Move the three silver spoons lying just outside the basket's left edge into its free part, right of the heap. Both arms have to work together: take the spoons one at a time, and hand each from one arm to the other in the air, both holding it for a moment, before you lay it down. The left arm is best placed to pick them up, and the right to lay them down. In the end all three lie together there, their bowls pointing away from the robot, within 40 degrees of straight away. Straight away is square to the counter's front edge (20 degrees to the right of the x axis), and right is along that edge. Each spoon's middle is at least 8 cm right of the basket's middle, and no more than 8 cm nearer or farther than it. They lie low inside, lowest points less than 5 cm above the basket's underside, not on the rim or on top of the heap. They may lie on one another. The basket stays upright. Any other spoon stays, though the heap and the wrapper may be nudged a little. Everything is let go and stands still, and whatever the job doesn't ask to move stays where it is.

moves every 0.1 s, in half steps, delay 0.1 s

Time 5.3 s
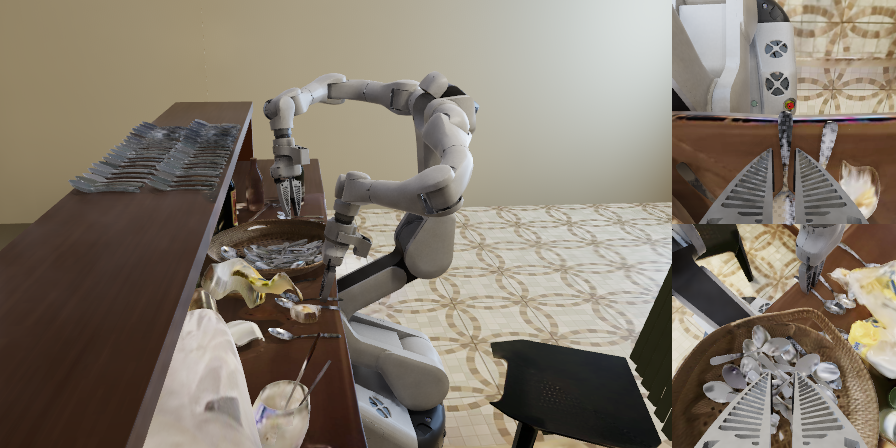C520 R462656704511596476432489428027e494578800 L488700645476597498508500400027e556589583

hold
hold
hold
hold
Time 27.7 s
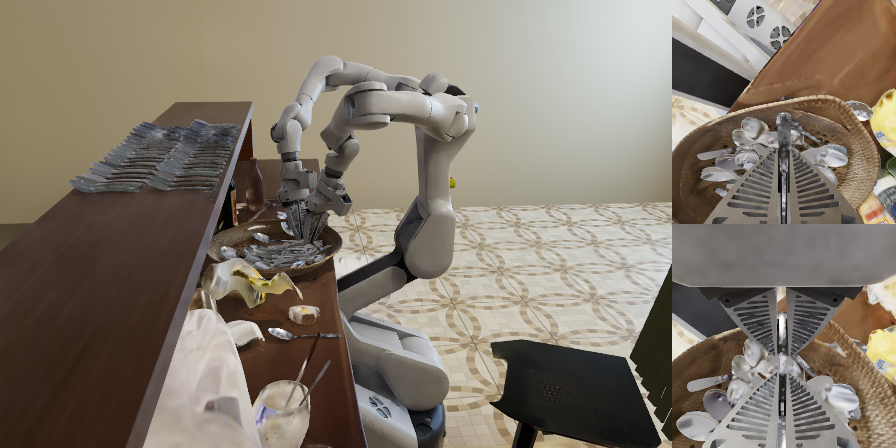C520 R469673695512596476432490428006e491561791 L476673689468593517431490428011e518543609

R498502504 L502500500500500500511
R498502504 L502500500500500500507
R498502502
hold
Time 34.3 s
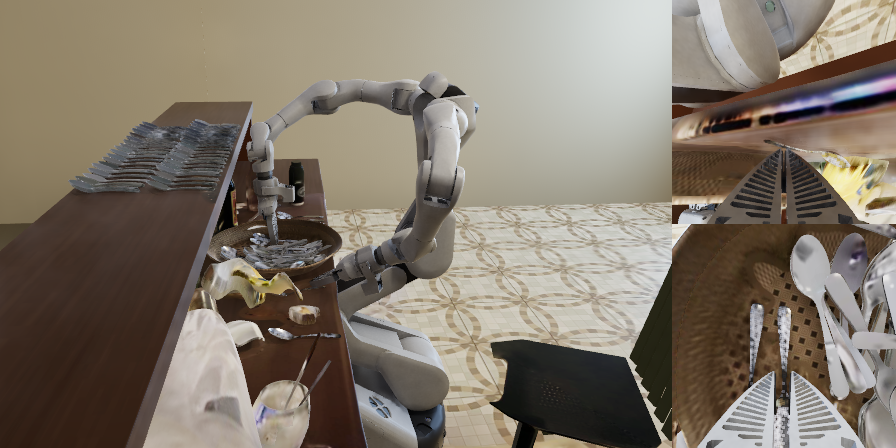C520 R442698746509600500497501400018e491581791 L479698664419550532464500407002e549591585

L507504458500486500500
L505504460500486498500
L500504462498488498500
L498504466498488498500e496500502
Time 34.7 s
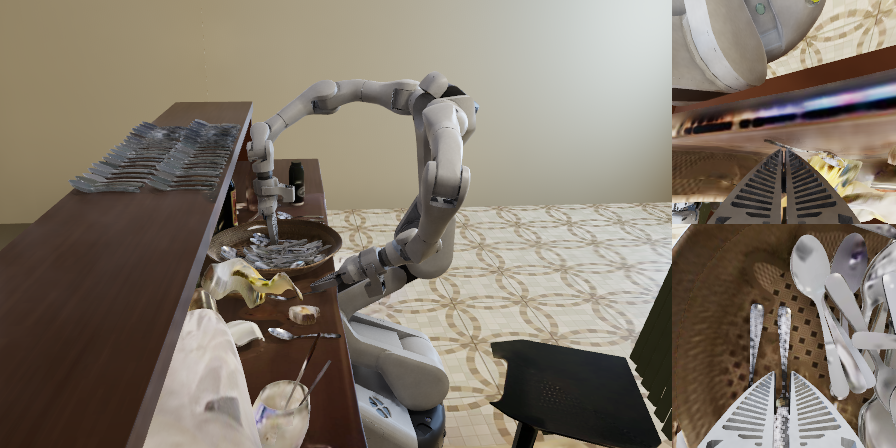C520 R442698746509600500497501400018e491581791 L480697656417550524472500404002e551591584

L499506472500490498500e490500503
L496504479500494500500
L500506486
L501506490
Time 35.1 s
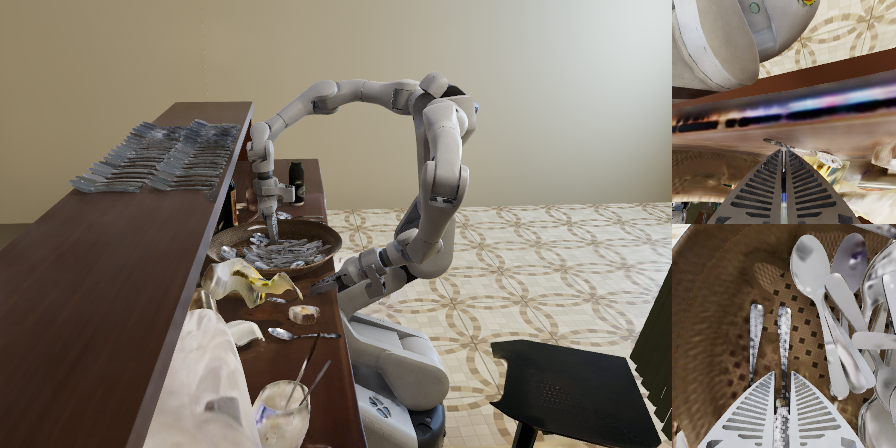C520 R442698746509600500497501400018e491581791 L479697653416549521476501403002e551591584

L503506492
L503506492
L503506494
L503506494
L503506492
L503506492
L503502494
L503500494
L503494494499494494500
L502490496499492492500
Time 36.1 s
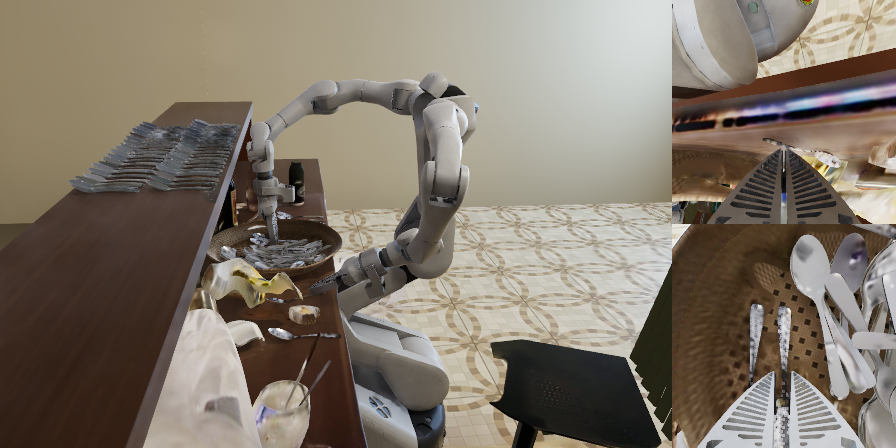C520 R442698746509600500497501400018e491581791 L480697653416551520477501403002e551590584

L497488494498484486500
L497490492497478477500
L496486498497474472526
L494486499496470467526
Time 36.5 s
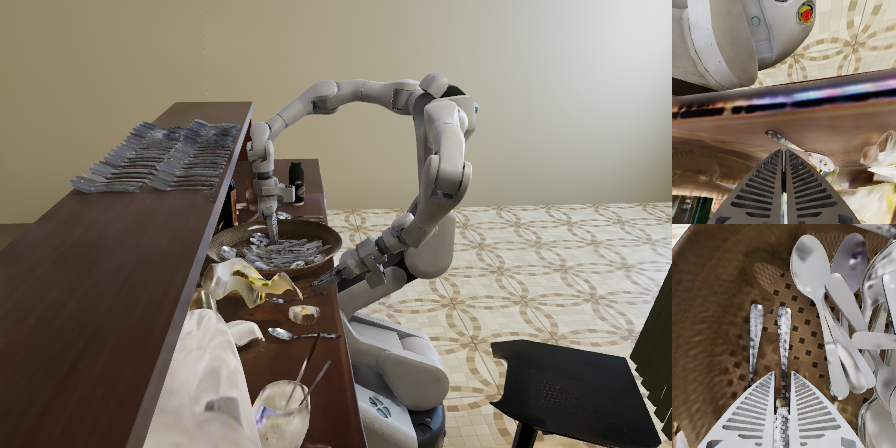C520 R442698746509600500497501400018e491581791 L479696652421561510489502401007e550586584

L493488505498470466516
L501492510502470466500
L501496506504470466500
L500500504506468466500
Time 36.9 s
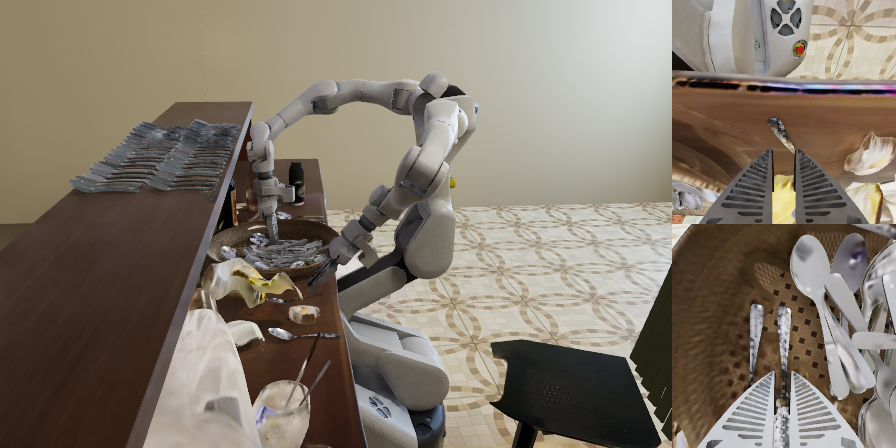C520 R442698746509600500497501400018e491581791 L479695651441580491516501401027e537579588

L496500498508468467500
L497504494510466467500
L493504491509468471500e463450526
L493504493509470473500e467454526
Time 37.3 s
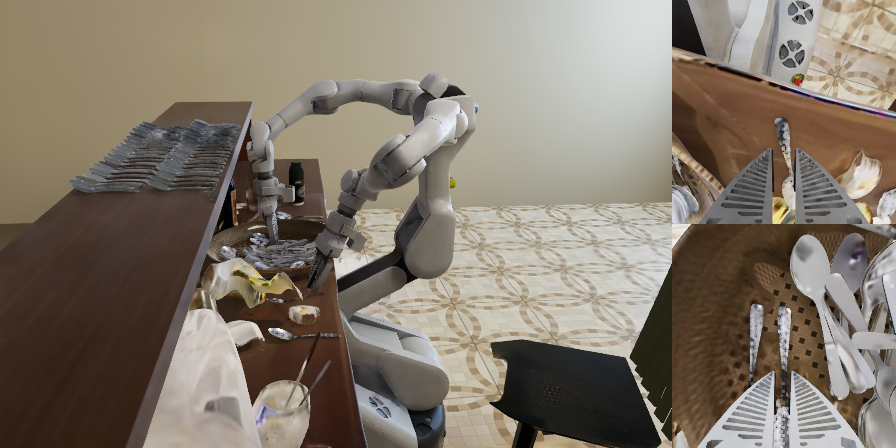C520 R442698746509600500497501400018e491581791 L480697650465593486540501408027e528572593

L487500492506476481500
L491502495506482485500
L502506498503492488500
L502506498501496494500e482474518
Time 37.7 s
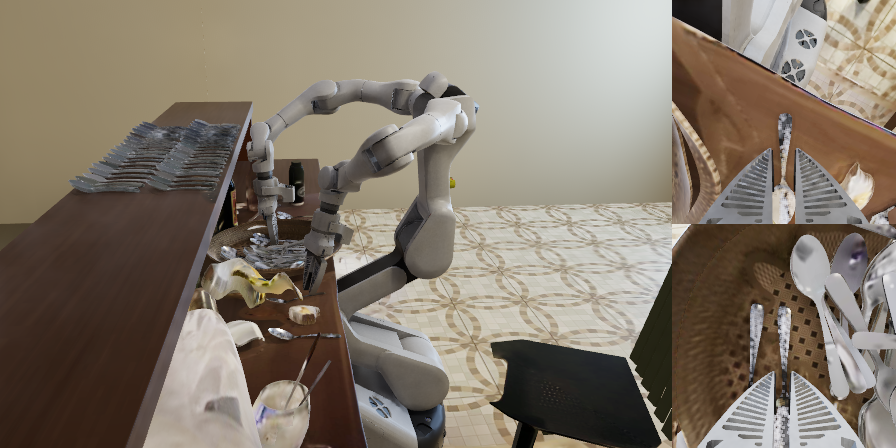C520 R442698746509600500497501400018e491581791 L477697649477596486551500414027e524567596

L506504501e484476516
L492492499
hold
L504500498
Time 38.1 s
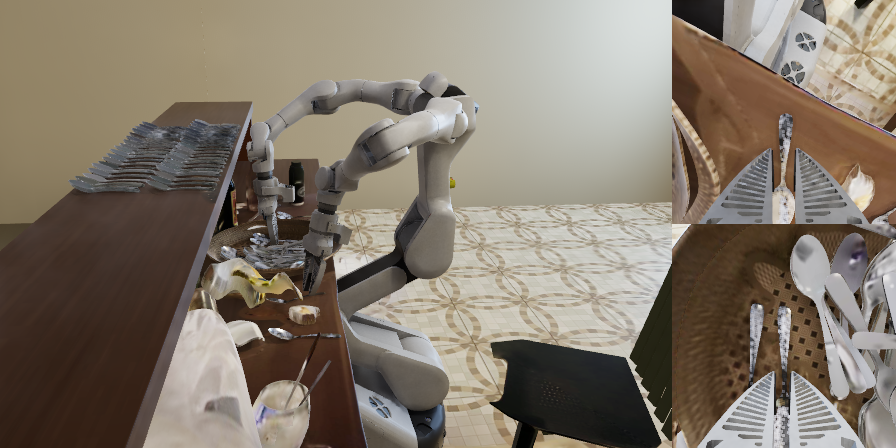C520 R442698746509600500497501400018e491581791 L478697649479597486552499415027e522564598

L504500498
L504502498
L504502498
L504502498
L506502499
L506502501
L504502500
L504500500
L504500500
L504500500
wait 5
L498504496500502500500
L495506493500504500500
L493506495
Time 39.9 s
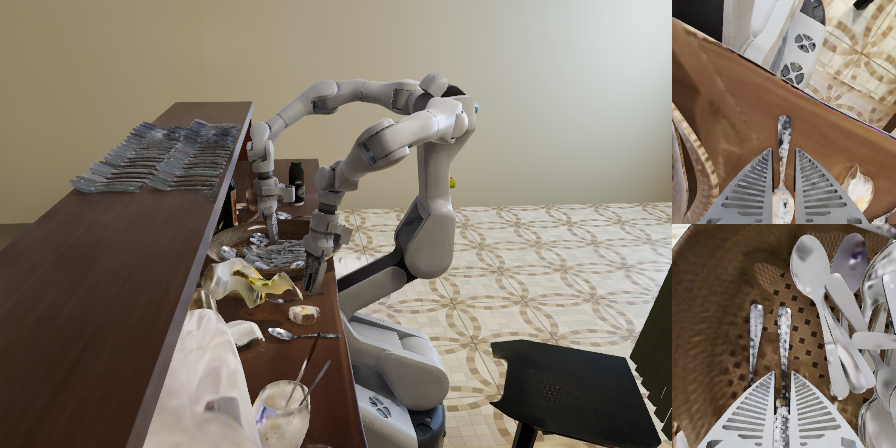C520 R442698746509600500497501400018e491581791 L478698649479597486552499415027e522564598

L489504495500506502500e493480509
L489506495502506502500e493476511
L484498498
L488498499500504502500
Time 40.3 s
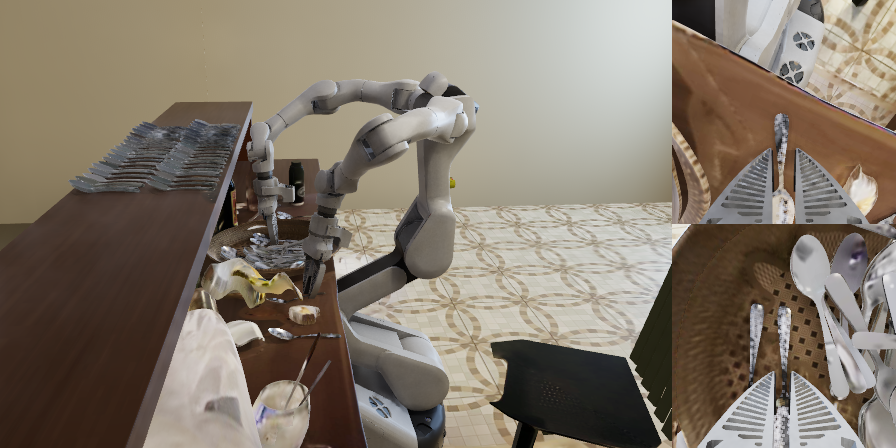C520 R442698746509600500497501400018e491581791 L477699648478597487550500413027e522562599

L494504497500506500500
L496504498
L494502497
L494502499e491486511
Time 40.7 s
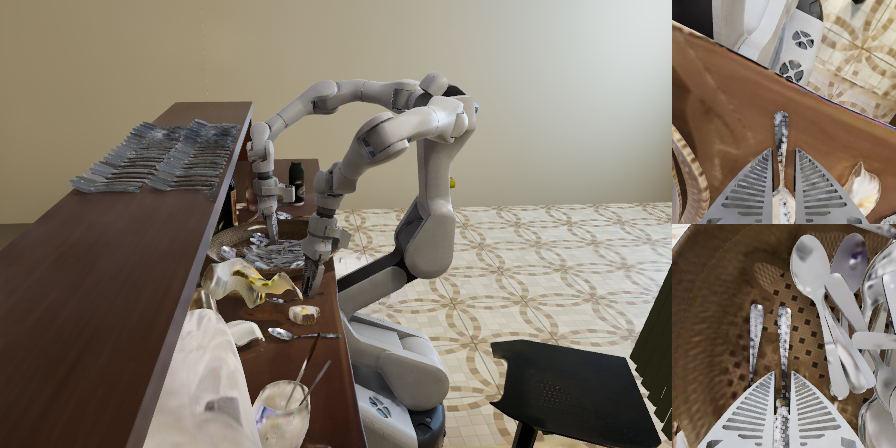C520 R442698746509600500497501400018e491581791 L477699648479597488548500412027e521560599

L494504499e488484513
L490498501
L494500501
L498502500
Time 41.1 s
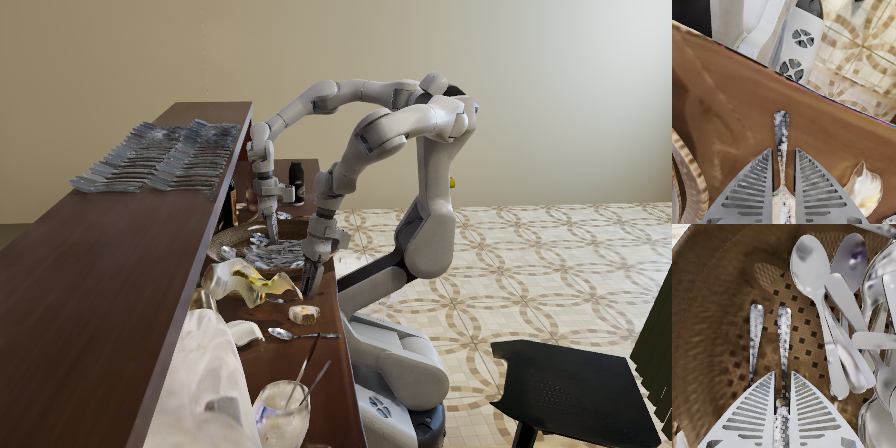C520 R442698746509600500497501400018e491581791 L476700647478597488547500412027e520559601

L498504500
L498504500
L500506500
L500506500e491492511
L500506500e491492511
L500500500
L500500500
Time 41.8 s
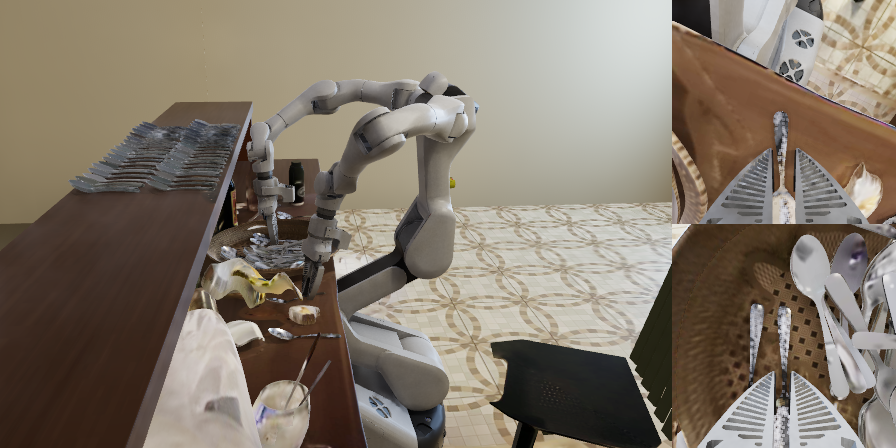C520 R442698746509600500497501400018e491581791 L477700648478597488547500412027e520558601

L494500495
L494498495
L494498499
L494498499
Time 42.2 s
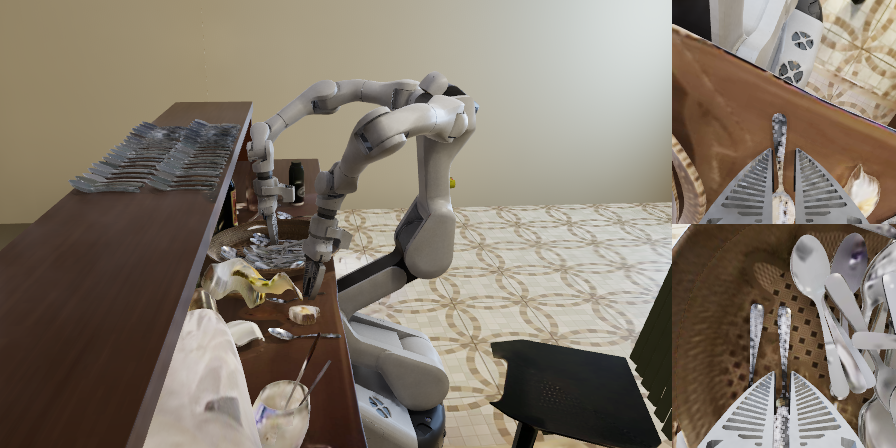C520 R442698746510600500497501400018e491581791 L477700647479597488548500412027e520558601

L496500500
L496500500500500500495
L496500502500500500495
L496500502500500500489
L500500500500502500489
L500500500500502500490
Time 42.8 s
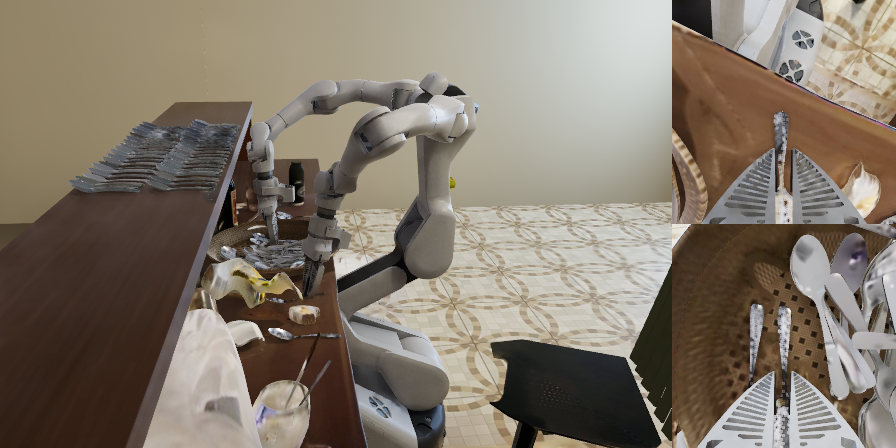C520 R442698746509600500497501400018e491581791 L477700647479597488548500412012e520558601

L500500500500502500493
L498500500500500500494
L498500500500500500494
L498500500500500500495
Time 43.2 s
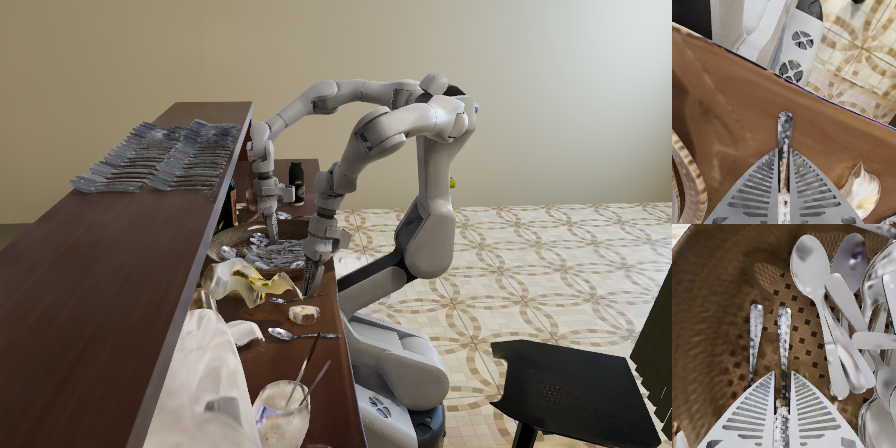C520 R442698746509600500497501400018e491581791 L477700647479597488548500412010e520558601

L498500500500500500505
hold
hold
hold
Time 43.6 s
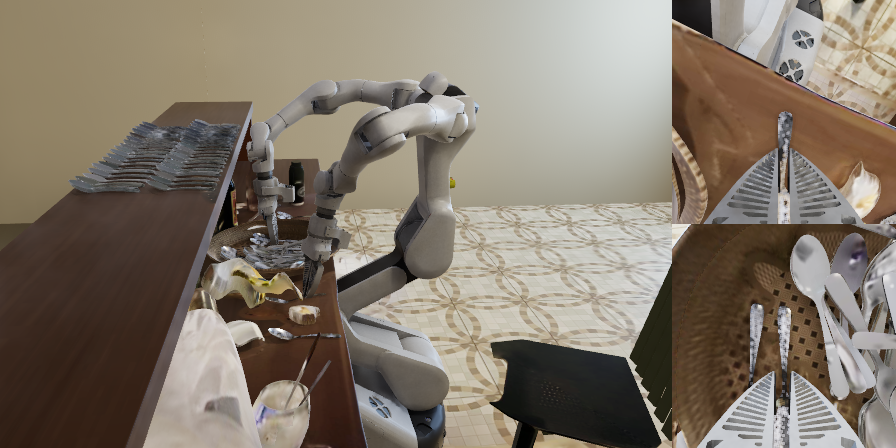C520 R442698746509600500497501400018e491581791 L477700647479597488548500412011e520558601

hold
R502490500 L506498503
R504480500 L507492505500502500500
R508458499498502500510 L516484516500510502500
R510442499498502500510 L520478522500516502500
R513428491498508500506 L519464530500526502500
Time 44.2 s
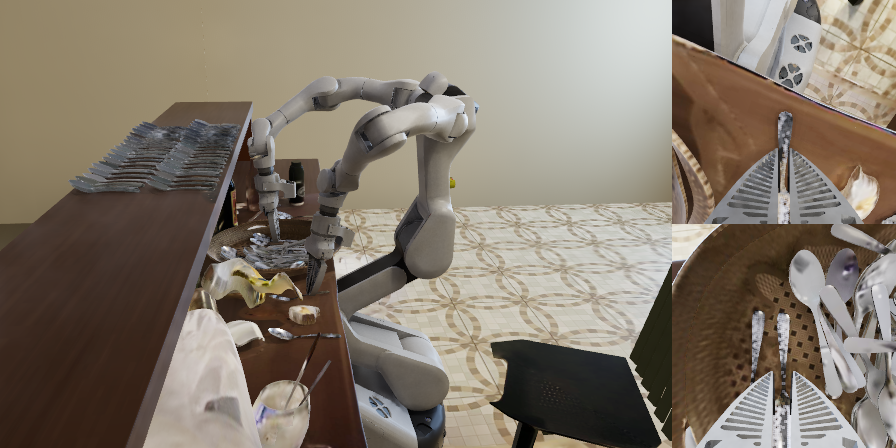C520 R444693746510599500497500400024e491577793 L480698650479597489544500410011e521557601

R516420484498514500500 L518452536498532502500e509454505
R515418472496520500500 L510432537498534504500e513442506
R514420463494526497500 L500420536497534506500
R515426457494528497500 L492422535497534506500
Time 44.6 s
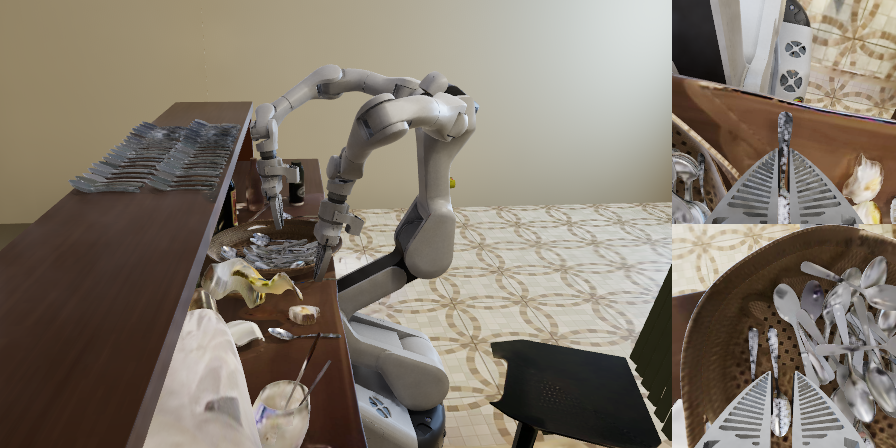C520 R449676740512599495483497401026e494567798 L484686658476597494522499402011e523548601

R515428455494530497500 L486426539497536506500
R518438450492530497500 L485446545497540508500
R520446446492530497500 L484464553497546508500
R523458436494530497500e506454497 L482480556497552508500
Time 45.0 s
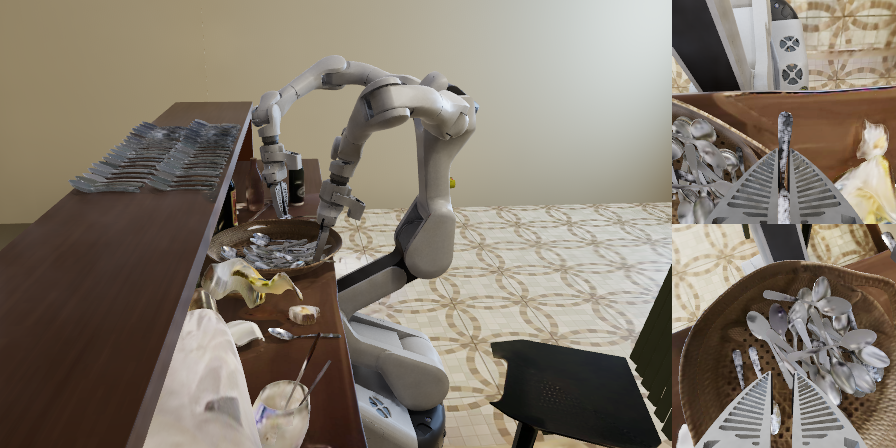C520 R452665731513599489465494406026e496561801 L483677665472596498499498400011e525540603

R524466430494530497500e503454488 L480486556495552507500
R523472424494530497500 L479490558495552507500
R527476423494530495500 L479492558495554509500
R529486425494528497500 L482494554495554507500
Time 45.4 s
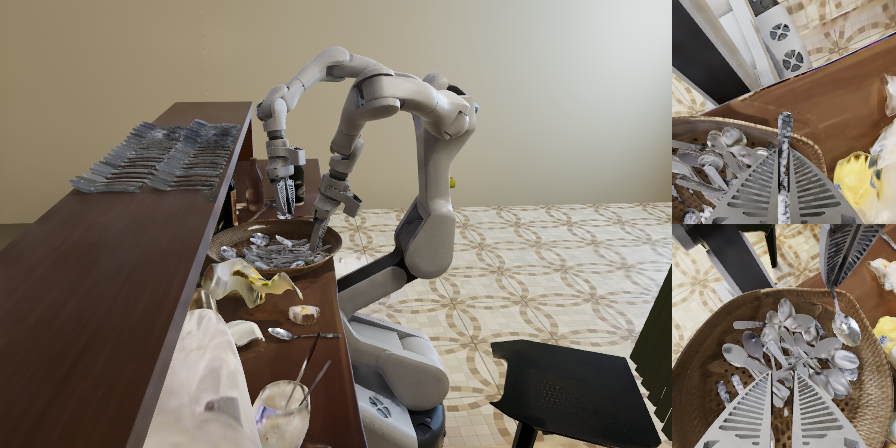C520 R458659717513597482445492417026e496554799 L480674677469595507464495407011e522535610

R528494429494524497500 L484492555495552507500
R529510439496518498500 L485492545495542507500e486498521
R526524447498512500500 L488496537497534506500e488502515
R527536461 L496502522498522502500
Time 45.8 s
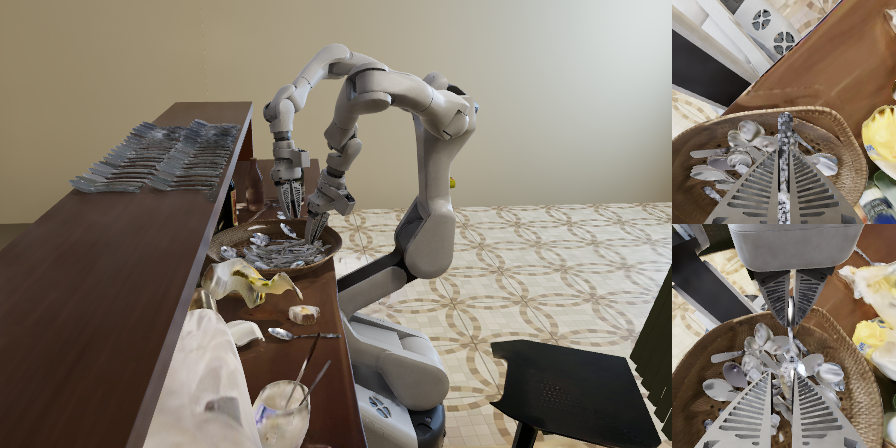C520 R463659703511596476433490427026e495552795 L477672687468594514437490423011e519533615

R526540469e486526484 L494500513498514502500
R519532478e489526491 L495498507500506502500
R513528489 L496498504
R505514494 L496498502
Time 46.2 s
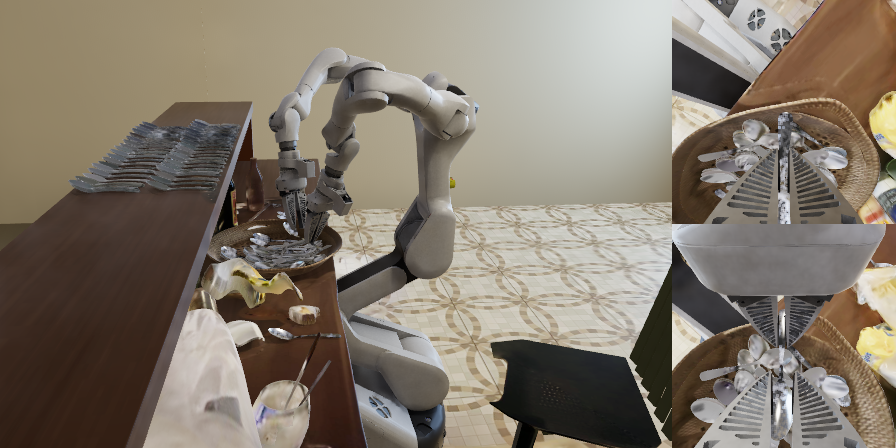C520 R467665698511596476432490428026e493555792 L477673689469594516431490428011e518533617

R500504496 L496498502
L496498502
L496500502
L496500502
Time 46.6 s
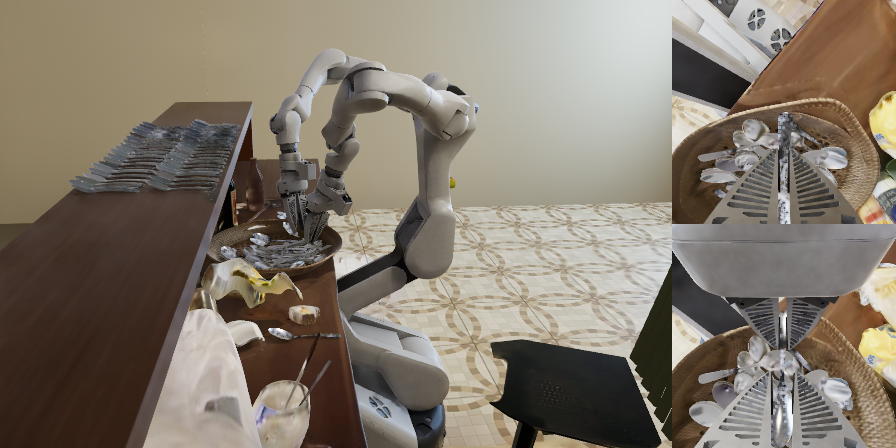C520 R468666698511596476432490427026e493555792 L477673689469594516431490428011e518533617

L498500502
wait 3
R500508498
R502514498
R504526496498500498500
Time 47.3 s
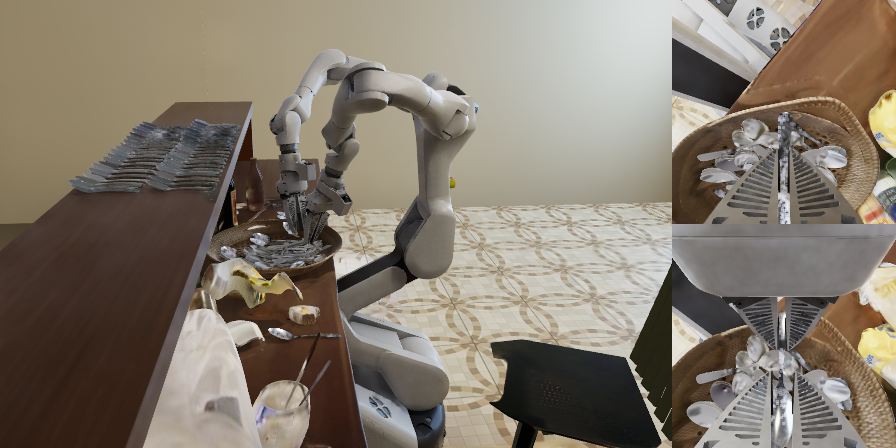C520 R467667697511596476432489427026e492556792 L476673689469594516431489428011e518533617

R505534494
R507532495
R509526495
R506516499500500498495
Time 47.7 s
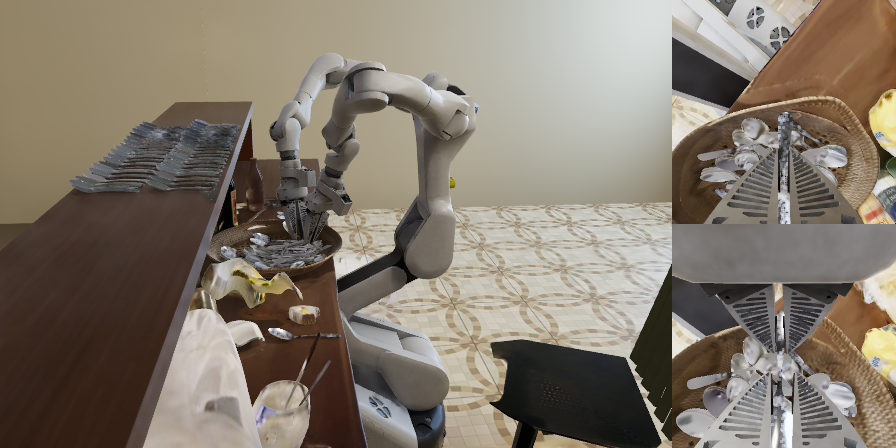C520 R468672695511596475432489428026e491559791 L476673689469594516431489428011e518533617

R504510502502500500495
R502504502502500500489
R504502502500500500489
R502502502500500500491
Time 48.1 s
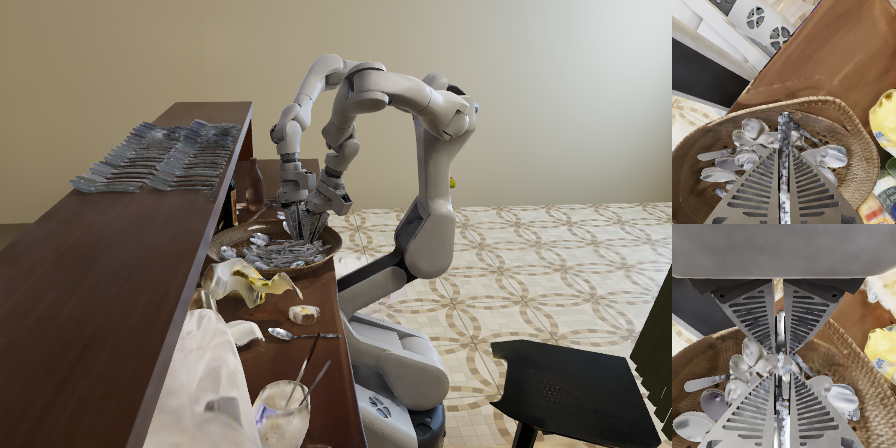C520 R468674695511596475432490428015e491560790 L476673689469594516431489428011e518533617

R500500502500500500494
R498500500500500500495
R498500500500500500495
R498498500500500500495
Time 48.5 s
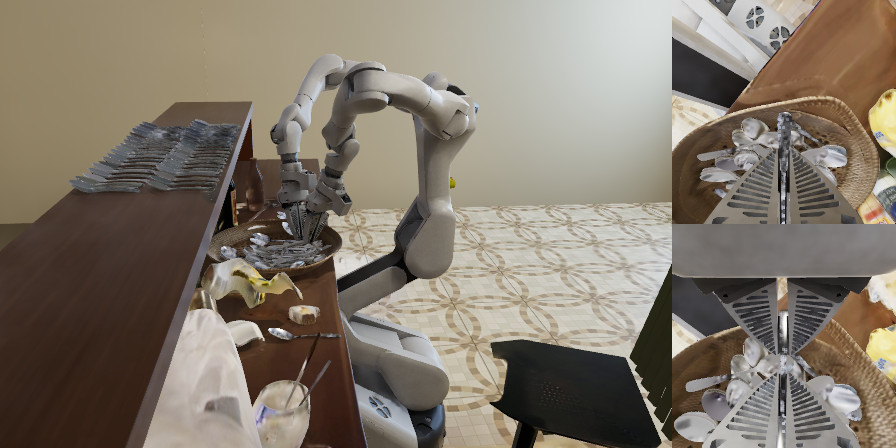C520 R468674696512596476432490428006e491560790 L476673689468593516431489428011e518533617

R500498500500500500495
R500500500500500500505
hold
L502500500500500500517
L502500500500500500517
L500500500500500500512
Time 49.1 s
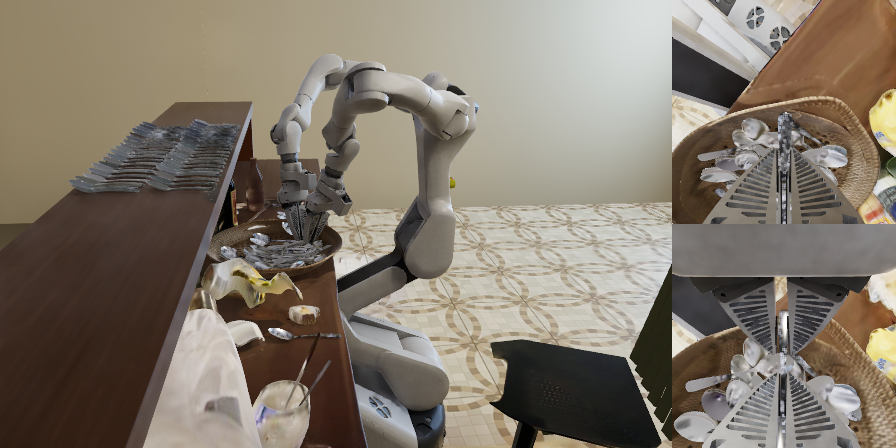C520 R468674696512596476432490427006e491560790 L476673689469594516431489428020e518533617

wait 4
L498498498
L498496498
R498500504 L503488490
R497500506 L506480481
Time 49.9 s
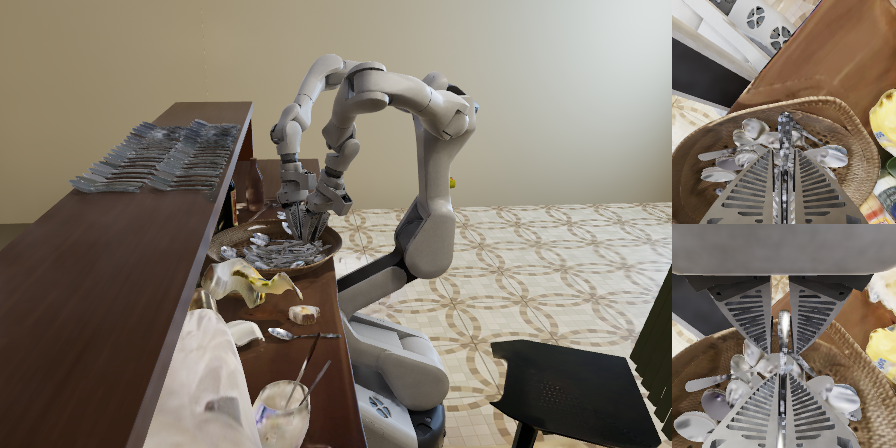C520 R468674696512596476432490428006e491560790 L476672689469593517431490428026e519533616

R493500527502490500500 L512476461498492500500
R487500547504482502500 L512472447500486500500
R477498574506474503500 L512476427500478500500
R473498594506468505500 L510480413500472500500
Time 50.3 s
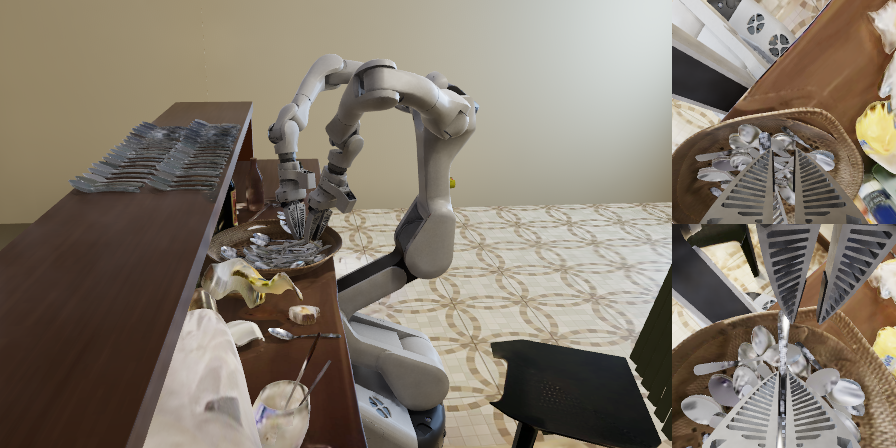C520 R466674705513597480441491420006e492560794 L479668679467593514437489423026e527532608

R467498609507462505500 L510484411500470500500e569524425
R465498615507460505500e516522538 L510484411500470500500e573534426
R464502619509458505500e514526534 L513492425500474498500
R470510619508460503500 L509490441502478500500
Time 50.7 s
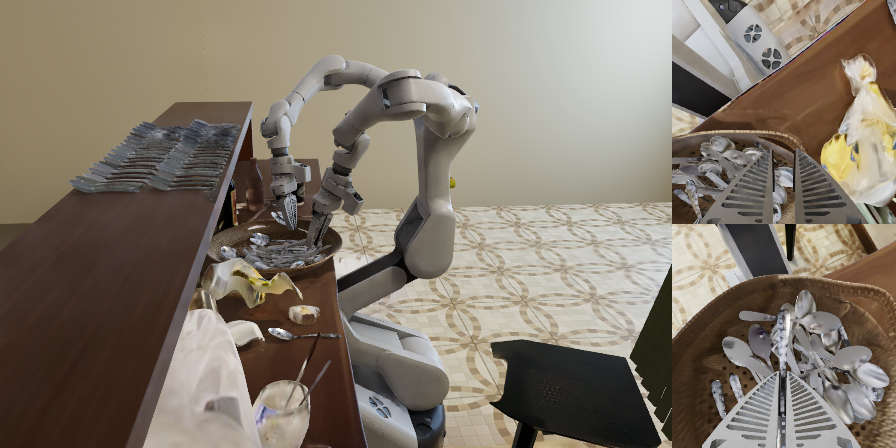C520 R458674727513599490466494406006e495562800 L480666662465594507454489412026e538535596

R471516611508462503500 L506492462500486500500
R472522607508464503500 L502494478500492500500
R477536582506470501500 L505498491
R479546562504478498500 L505500494
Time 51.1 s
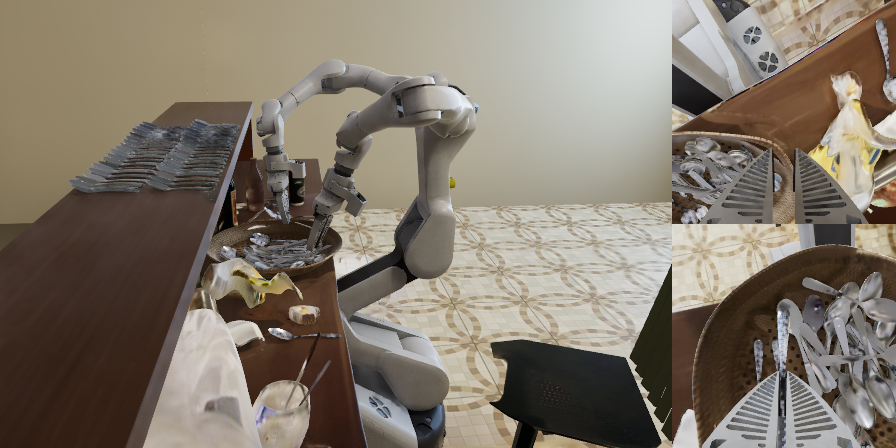C520 R453677746512599497488498401006e496566802 L480665657464593505459489409026e543538592

R486552531502488496500 L504500496
R490552513501494494500 L504500496
R496542502 L504500496
R500532500 L504500498
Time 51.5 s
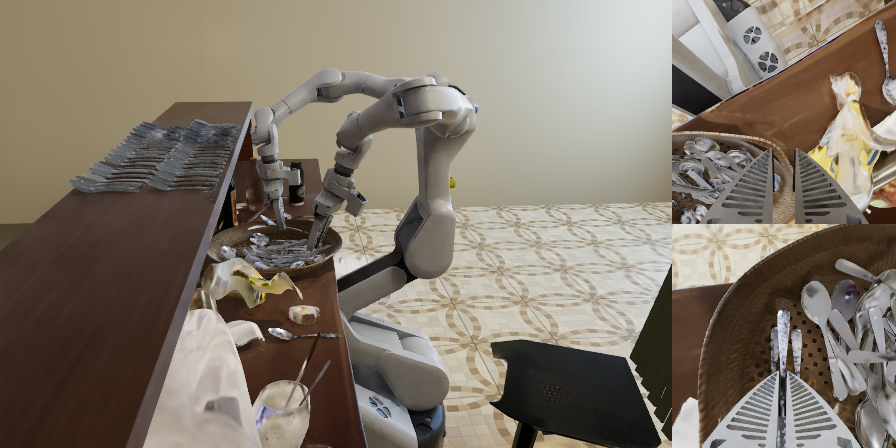C520 R449686752514599499496500400006e494573799 L480665657464593505460489409026e544538591

R502516498 L504500498
R502506500
hold
hold
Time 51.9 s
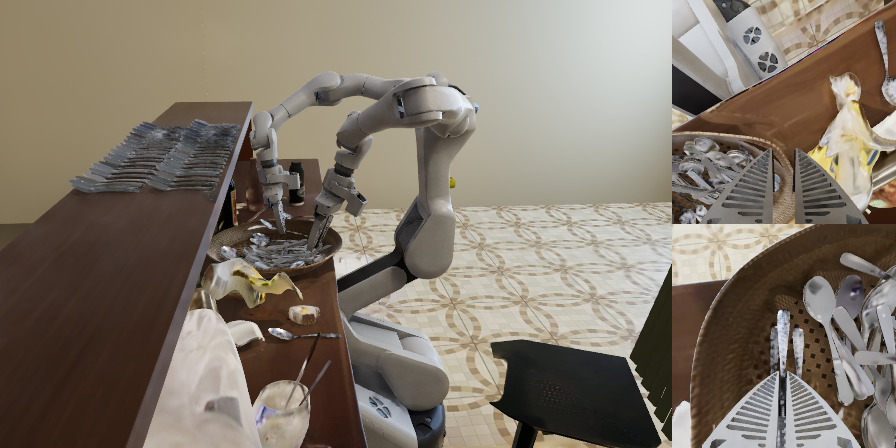C520 R449689752514599499496500400006e493575797 L481665656464593505460489409026e544538591

R500506498
R500510498
R502520500
R502526500
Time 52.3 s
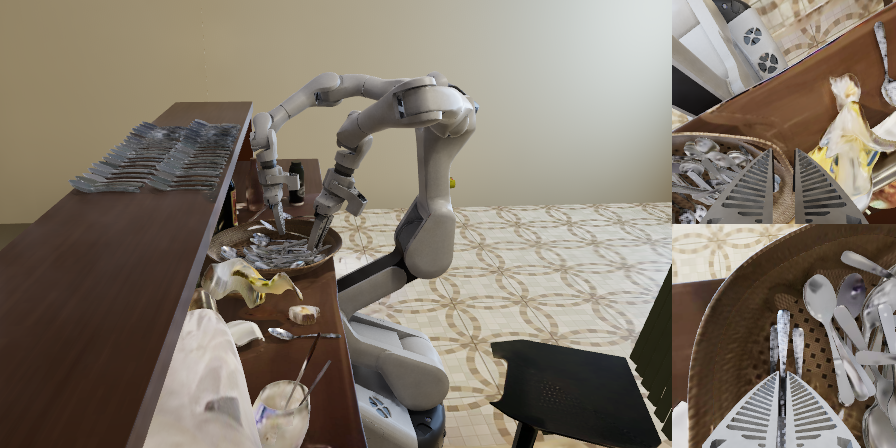C520 R449691752514599499497500400006e493576797 L481665656465593504460489409026e544538591

R502528500
R500526498
R500522498
R500520500
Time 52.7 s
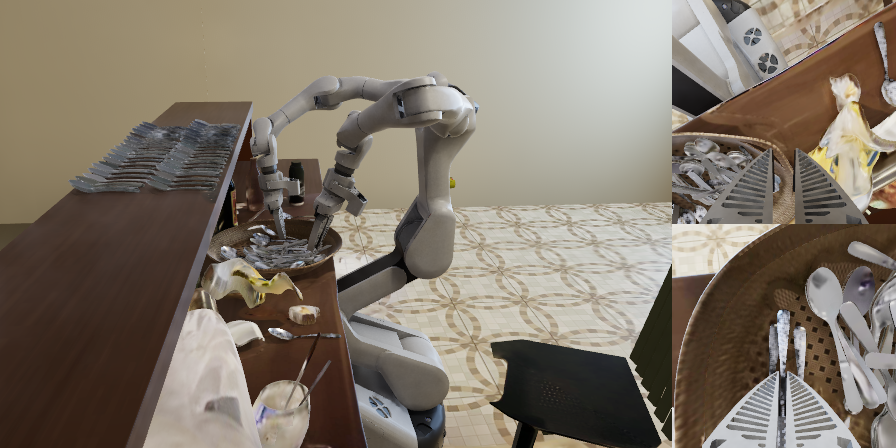C520 R449696752515599499497500400006e493579796 L481665656465593504460489409026e544538591

R500514502502500498514
R502510502502500498513
R504506498500500500509
R504502498
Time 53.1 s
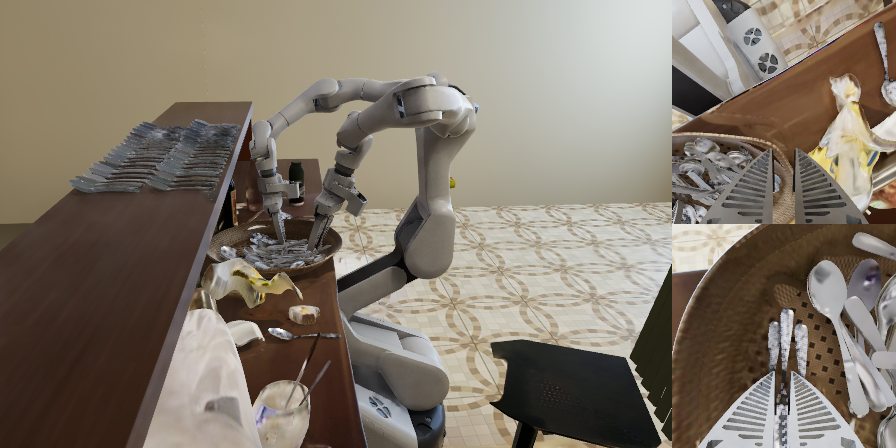C520 R449698752515599500497500400017e492580795 L481665656465593504460489409026e544538591

R502498500
R500492502
R502472502
R506454503
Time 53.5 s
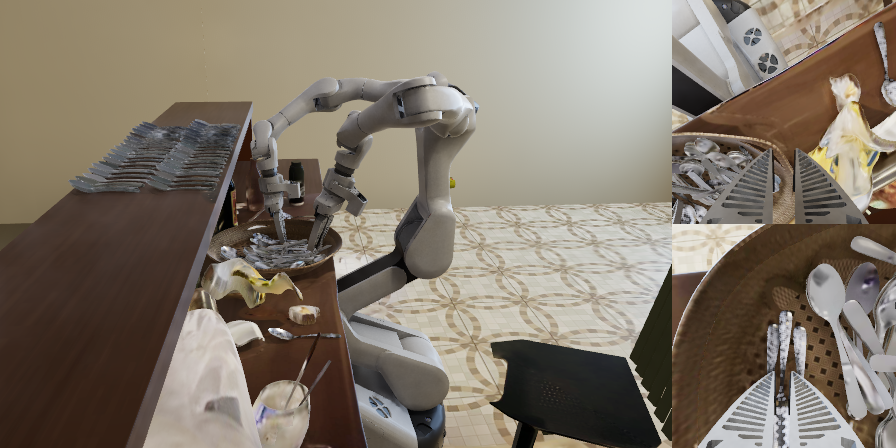C520 R449697752515599500497500400017e493579796 L481665656465593504460489409026e544538591

R512430501
R518418504
R528412503e524450541
R536414504e529448544
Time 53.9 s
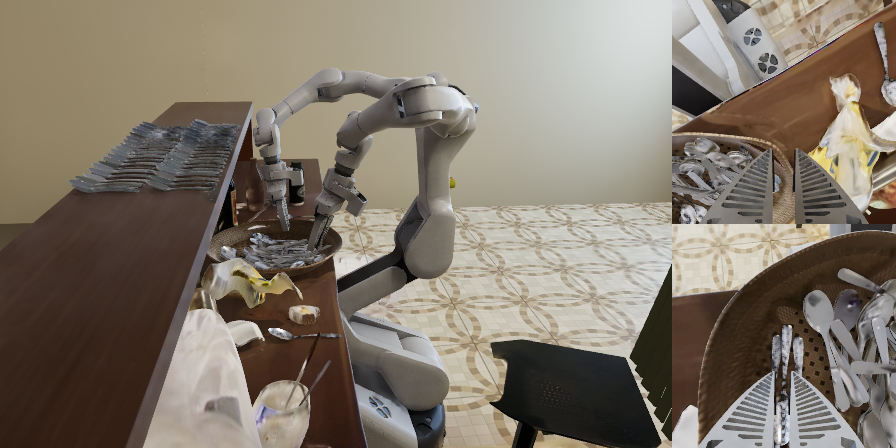C520 R453684752515599500497501400017e495571801 L481665656465593504460489409026e544538591

R542418503
R544422505
R534442504
R522458502e517454510
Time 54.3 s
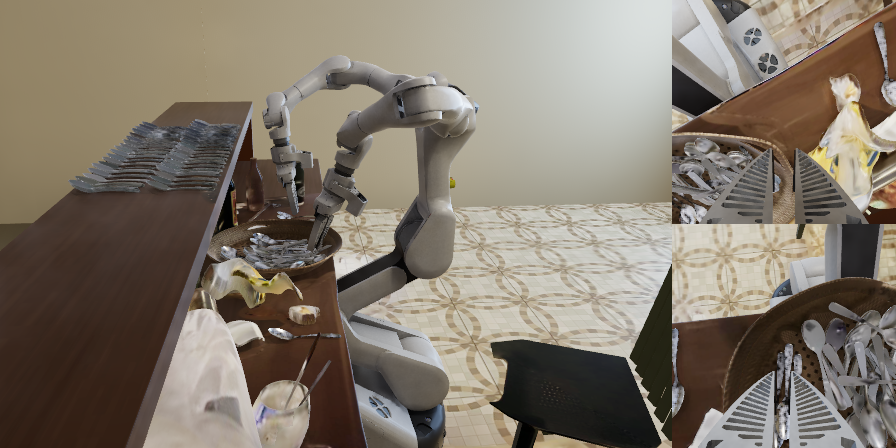C520 R462669753515599500497500400017e501562809 L481665656465593504460489409026e544538591

R510480501e506466501
R495484493
R500496496
hold
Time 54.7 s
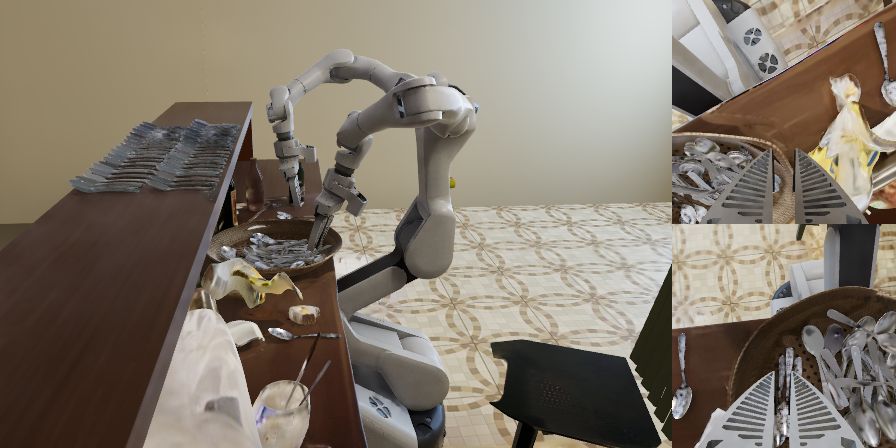C520 R464665754514599500497500400017e503557810 L481665656465593504460489409026e544538591

hold
hold
hold
hold
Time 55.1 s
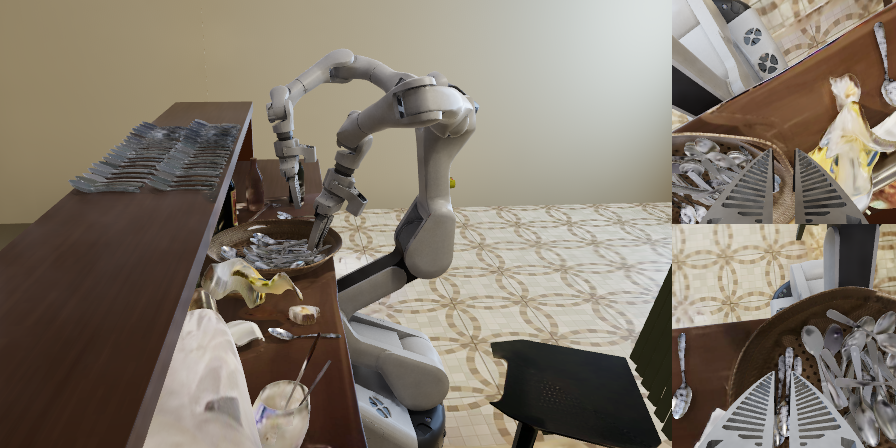C520 R464665754514599500497500400017e503557810 L481665656465593504460489409026e544538591

hold
hold
hold
hold
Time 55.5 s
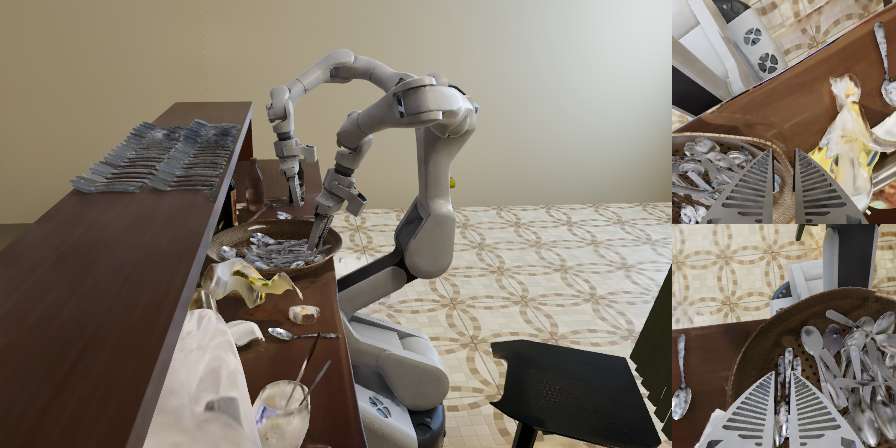C520 R464665754514599500497500400017e503557810 L481665656465593504460489409026e544538591

hold
hold
hold
hold
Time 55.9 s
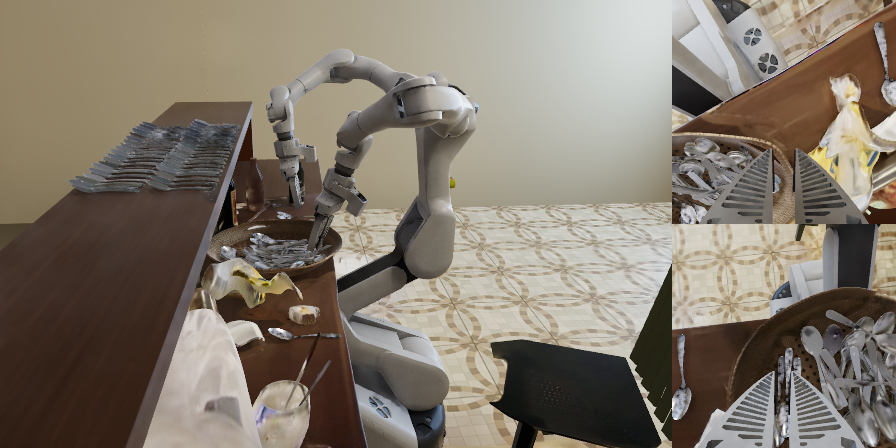C520 R464665754515599500497500400017e503557810 L481665656465593504460489409026e544538591

done
